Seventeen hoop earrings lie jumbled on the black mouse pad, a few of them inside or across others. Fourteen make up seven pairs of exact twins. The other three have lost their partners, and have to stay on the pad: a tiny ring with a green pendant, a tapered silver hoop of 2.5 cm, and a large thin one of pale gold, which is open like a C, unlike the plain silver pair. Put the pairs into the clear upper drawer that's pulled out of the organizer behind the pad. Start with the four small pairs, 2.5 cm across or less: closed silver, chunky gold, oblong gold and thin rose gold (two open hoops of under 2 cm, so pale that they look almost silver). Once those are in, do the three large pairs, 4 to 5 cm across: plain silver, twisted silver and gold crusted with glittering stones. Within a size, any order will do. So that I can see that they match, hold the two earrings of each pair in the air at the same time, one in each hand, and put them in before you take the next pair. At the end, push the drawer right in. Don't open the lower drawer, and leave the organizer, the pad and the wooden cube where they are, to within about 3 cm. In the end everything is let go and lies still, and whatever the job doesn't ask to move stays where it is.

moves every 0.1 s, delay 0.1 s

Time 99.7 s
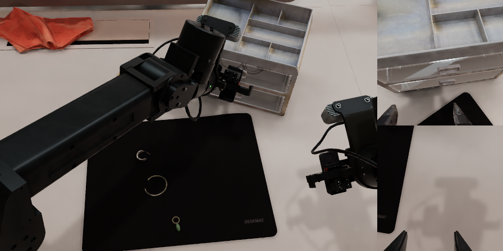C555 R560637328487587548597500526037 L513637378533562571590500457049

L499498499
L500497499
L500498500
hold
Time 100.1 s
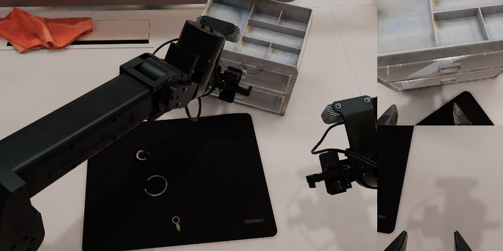C555 R560637328487587548597500526037 L513637378533563571591500458049

hold
hold
hold
hold
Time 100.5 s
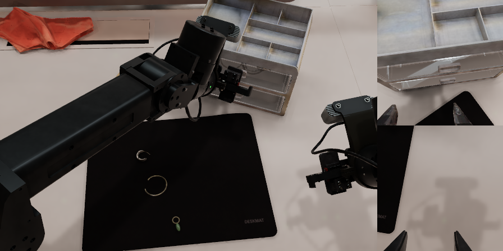C555 R560637328487587548597500526037 L513637378533562571591500458049

hold
hold
hold
hold
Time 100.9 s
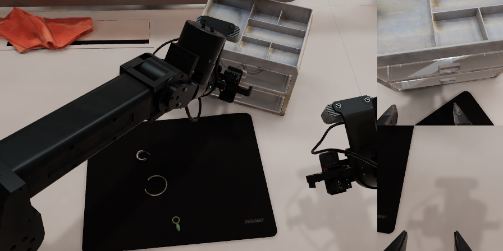C555 R560637328487587548597500526037 L513637378533562571591500458049

hold
hold
hold
hold
